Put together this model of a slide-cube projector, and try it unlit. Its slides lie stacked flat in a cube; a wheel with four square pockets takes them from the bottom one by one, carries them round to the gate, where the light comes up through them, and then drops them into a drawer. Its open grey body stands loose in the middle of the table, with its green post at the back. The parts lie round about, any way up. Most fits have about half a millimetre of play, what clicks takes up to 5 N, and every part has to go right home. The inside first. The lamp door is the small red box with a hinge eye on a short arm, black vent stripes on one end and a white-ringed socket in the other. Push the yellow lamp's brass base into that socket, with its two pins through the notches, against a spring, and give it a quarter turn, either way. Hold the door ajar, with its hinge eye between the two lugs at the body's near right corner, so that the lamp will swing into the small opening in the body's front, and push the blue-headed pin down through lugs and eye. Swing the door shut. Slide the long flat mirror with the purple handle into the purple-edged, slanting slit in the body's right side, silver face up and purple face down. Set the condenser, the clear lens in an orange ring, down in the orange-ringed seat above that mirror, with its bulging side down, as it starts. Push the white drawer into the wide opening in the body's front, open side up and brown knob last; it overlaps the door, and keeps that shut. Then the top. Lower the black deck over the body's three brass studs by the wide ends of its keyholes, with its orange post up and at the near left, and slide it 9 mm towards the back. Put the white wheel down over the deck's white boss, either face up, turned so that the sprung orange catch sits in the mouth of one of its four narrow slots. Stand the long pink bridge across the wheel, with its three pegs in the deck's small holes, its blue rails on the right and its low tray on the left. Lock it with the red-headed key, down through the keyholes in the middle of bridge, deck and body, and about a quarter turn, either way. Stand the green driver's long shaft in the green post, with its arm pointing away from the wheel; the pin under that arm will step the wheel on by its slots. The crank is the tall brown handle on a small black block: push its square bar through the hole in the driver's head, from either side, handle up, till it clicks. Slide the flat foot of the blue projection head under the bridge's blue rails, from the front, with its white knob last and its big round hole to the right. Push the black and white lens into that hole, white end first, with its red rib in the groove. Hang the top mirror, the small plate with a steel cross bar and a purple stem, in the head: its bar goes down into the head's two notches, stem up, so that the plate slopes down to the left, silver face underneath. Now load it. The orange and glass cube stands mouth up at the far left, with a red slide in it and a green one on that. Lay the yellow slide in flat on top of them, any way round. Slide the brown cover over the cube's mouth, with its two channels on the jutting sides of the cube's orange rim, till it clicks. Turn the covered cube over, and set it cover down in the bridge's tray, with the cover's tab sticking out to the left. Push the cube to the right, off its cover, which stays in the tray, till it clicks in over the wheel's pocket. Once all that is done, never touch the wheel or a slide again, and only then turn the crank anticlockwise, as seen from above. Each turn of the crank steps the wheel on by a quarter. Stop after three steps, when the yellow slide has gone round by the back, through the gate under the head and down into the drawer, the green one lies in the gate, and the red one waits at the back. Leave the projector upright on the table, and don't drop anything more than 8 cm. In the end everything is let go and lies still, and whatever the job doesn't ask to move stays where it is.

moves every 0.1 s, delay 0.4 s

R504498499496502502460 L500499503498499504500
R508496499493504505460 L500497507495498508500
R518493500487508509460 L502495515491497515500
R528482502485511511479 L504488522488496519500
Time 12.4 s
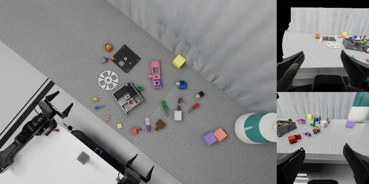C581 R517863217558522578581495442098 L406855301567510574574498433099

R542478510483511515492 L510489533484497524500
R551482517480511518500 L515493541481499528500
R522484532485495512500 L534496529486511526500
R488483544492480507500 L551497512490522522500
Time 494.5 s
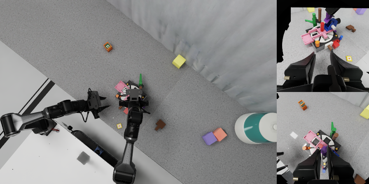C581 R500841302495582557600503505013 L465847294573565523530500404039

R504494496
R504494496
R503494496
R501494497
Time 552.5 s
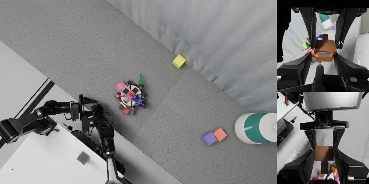C581 R446844283462579548504449586046 L452847285599511504497552415058

R501498499
hold
hold
hold
hold
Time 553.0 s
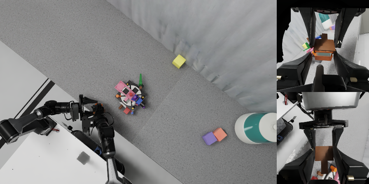C581 R447843283462578549504449586046 L452847285599511504497552415058

hold
L494500500
L487499500
L478499498
L473499495
L481500493499503501500
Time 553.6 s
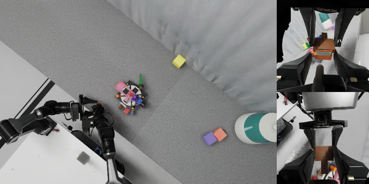C581 R447843283462578549504449586046 L452847286599511505498553415058

L491502493498503501500
L498503496498502501500
L499504498
L500504499
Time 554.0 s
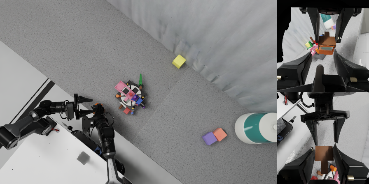C581 R447843283462578549504449586046 L444845287599510506500554416058

L500504499
L500503500
L500503500
L500502500
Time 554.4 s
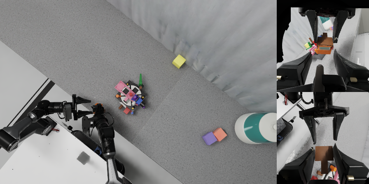C581 R447843283462578549504449586046 L444845285599510504498554416058

hold
hold
hold
R502499499498504504490 L500501500500500500494
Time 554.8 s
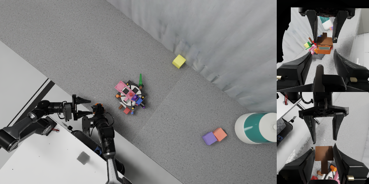C581 R447843283462578549504449586046 L444845285599511504498553415058

R503499497496508508490 L500500500500500500494
R507497494492516516490
R508495492489523523490
R509493491486528529490
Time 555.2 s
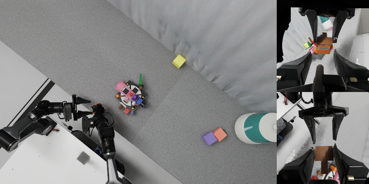C581 R447843283462579549504449586046 L444845285599511504498553415056

R510492490484530532490
R510492490484531533490
R509492489484531534490
R508492490484530535490 L502495494500497497500
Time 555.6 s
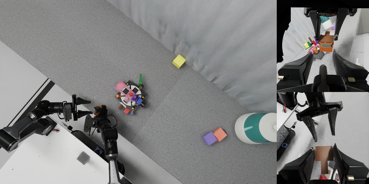C581 R450843281458576550531461586046 L444845285599511504498553415052

R508492491484530535490 L503491488499493494500
R508492492484530536490 L503485480493489492500
R508492492484530537490 L501480480489487490500
R505494496489521527490 L499486485488490493500
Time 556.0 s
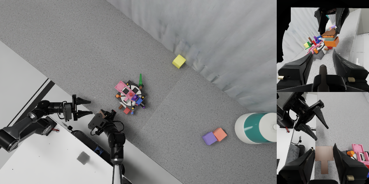C581 R455841277452570553568491573046 L444845285599510504498552415052

R505493496489521527490 L500489480480496499500
R506493495488522530490 L502487469473502502500
R507493494488524533490 L507484467472507503500
R506493495488522532490 L511481472475508504500
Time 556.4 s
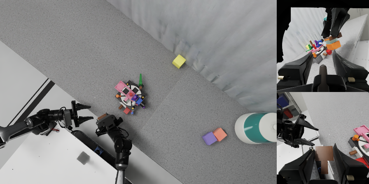C581 R459839274448562559585526547046 L445841277599502514512543411052

R503494497491517526490 L517483483486507501500
R501495499493513522490 L522487488496505499500
R499496500495508515490 L517488492503504497500
R497498502497504511490 L510488494505503496500
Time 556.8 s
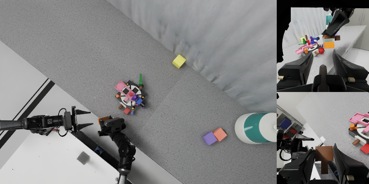C581 R463837271448555566583552522046 L446841271598513512510511401052

R496498502498501507490 L505485495505503495500
R495499502498500507490 L504484494505503495500
R495499502498500506490 L504484494505504495500
R495499502498500506490 L504484494506504495500
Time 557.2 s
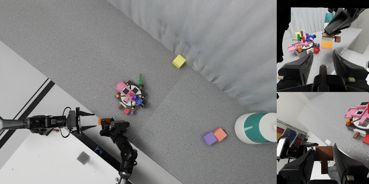C581 R465836270449551570577563510046 L450842269598518509508504400052

R496500501498500505490 L503487495505503496500
R496502501498499504490 L502492498503501497500
R497502500 L501496500
R498502500
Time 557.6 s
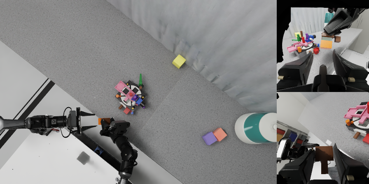C581 R464835271449550570576565509046 L451839268599515507506506400052

hold
hold
hold
hold
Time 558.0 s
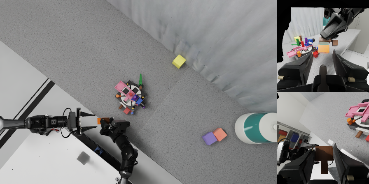C581 R463836271447549569573568508046 L451837268599512507506509401052

L505501500
L511501500
L514500500
L516501500
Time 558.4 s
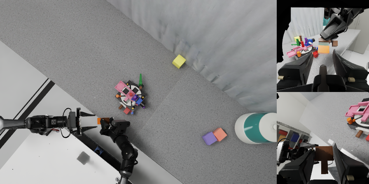C581 R463836271447549569573568508046 L451837268599513507506508401052

L514502501
L512499501
L508498501
L506498501
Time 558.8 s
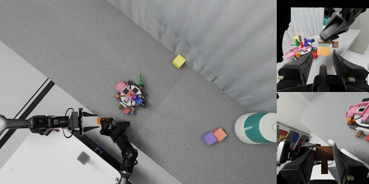C581 R463836271447549569573568508046 L456839268599514507506508401052

L503498500
L501498500
L500497500
L499497500
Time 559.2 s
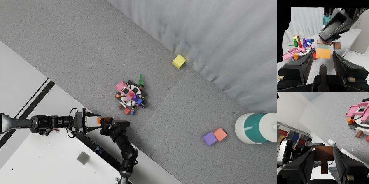C581 R464836271447549569573568508046 L459839268599514507506508401052

L499497500
L499498500
L499498500
L499498500
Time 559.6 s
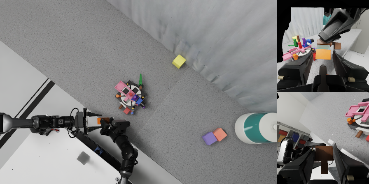C581 R464836271447549569573568508046 L460839268599513507506508401052

L499498500
L499498500
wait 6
L500501500500501500460
L500501500500501500460
L500501500499500500463
L500501500499500500468
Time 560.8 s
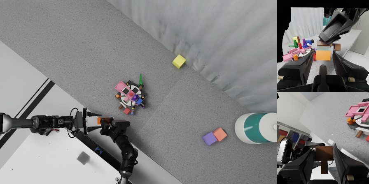C581 R464836271447549569573568508046 L459838268599513507506508401052

L500501500499500500468
L500501500499500500468
hold
hold
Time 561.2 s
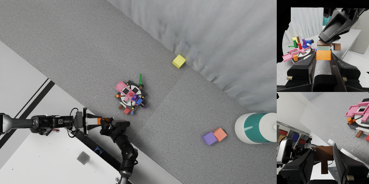C581 R463836271447549569573568508046 L459838268599513506505509401033

hold
hold
R500500499500500500517
R500500499500500500517
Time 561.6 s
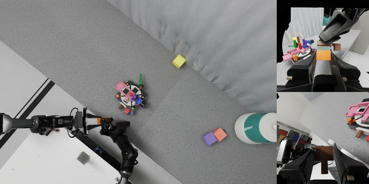C581 R463836271447549569573568508046 L459838268599512506505508400033

R500500499500500500515
hold
hold
hold
hold
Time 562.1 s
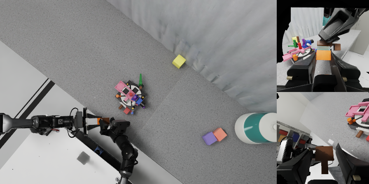C581 R463836271447549569573568508061 L459838268599512506505508400033

R504496493
R509492487
R513489482
R513490480
R509494486
R505498493
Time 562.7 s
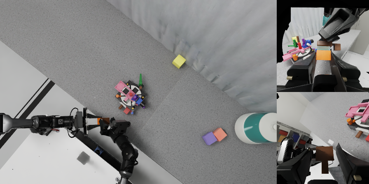C581 R465834270447548570573568509061 L459838268599513506505508400033

R502501498
R502501500
R502501500
R502501500
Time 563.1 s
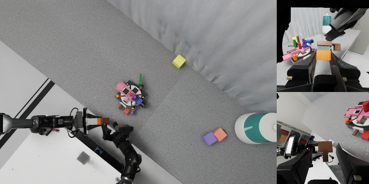C581 R467831265446548569573568509061 L459838268599513506505508400033

hold
hold
hold
hold
R509504503500499495500 L502500503506500502490
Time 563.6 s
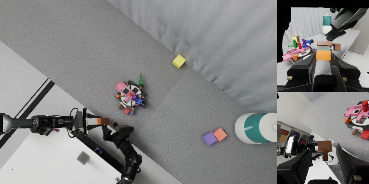C581 R468831265446548569573568509061 L459838268599513506505508400033

R518507506500499490500 L505500506512500504490
R533514511499497483500 L509500511522501508490
R545520514498496477500 L512499517530501510490
R557525517497494472500 L512499523537501513490
R564527518497493468500 L512499527541501514490
R568528519495492467500 L511499529542502516490
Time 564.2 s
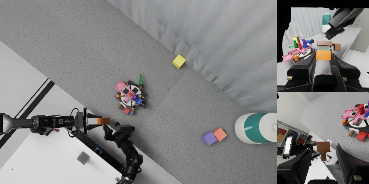C581 R473832266450553569578562510061 L461839269599515507504518402033

R569528519494492466500 L511499529542503517490
R562525516494493470500 L511499528541505519490
R555521513495493473500 L511499528541505519490
R543515510496495479500 L510499530540506520490
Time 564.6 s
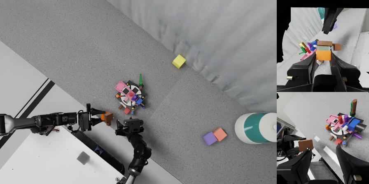C581 R492840272464569563593535514061 L465839276596525513495559419033

R535509508498496482500 L509498532540506520490
R522503505500498488500 L508496533539506522490
R514499503501499491500 L506495533539507523490
R510497502502500494500 L505496532537508524490
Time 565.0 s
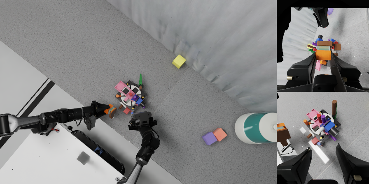C581 R509848277479581555597511521061 L470840284591536519475586455033

R508496502502500495500 L504497530535509525490
R508496502502500495500 L504498528534511526490
R507496502502501495500 L504498527534512527490
R506496502502501496500 L503499527534511528490
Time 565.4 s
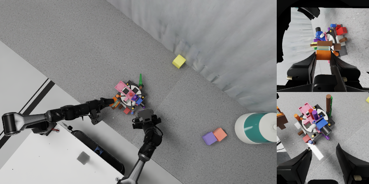C581 R513850277483583553597505523061 L474841293584547528452588499033

R504497501502500497500 L501499527534510529490
R501497501 L500496530535508529490
R500497500 L500493531537507529490
L500490530535505527490
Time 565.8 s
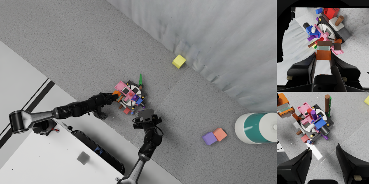C581 R515850278485583553597502523061 L478844301574557535433564537033

L498488530534502524490
L494495523525499516490
L489502517517497510490
L486498512510496505490
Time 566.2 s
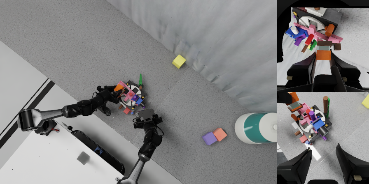C581 R515849278486583554597501524061 L481847311562562548426525563033

L484493509507495503490
L484490508505495503490
L483490508505495503490
L483490508505495503490
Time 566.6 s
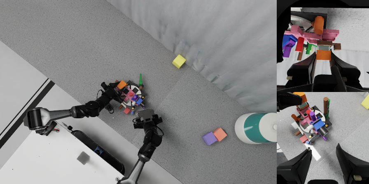C581 R515849278486583554597501524061 L483850315557559557427504569033

L483490508505495503490
L484490508504494503490
L486491507503495502490
L490492505502496501490
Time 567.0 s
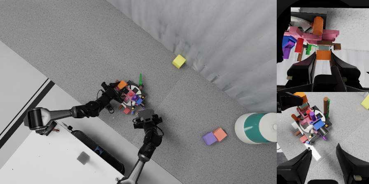C581 R515849278486583554597501524061 L484850315557559557428504569033

L495495503
L498498502
hold
hold
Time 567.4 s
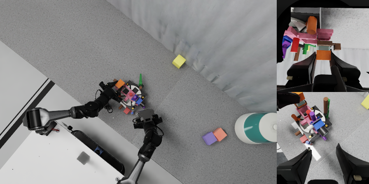C581 R515849278486583554597501524061 L480848317554558561425500566033

hold
hold
L501502499
L502504498
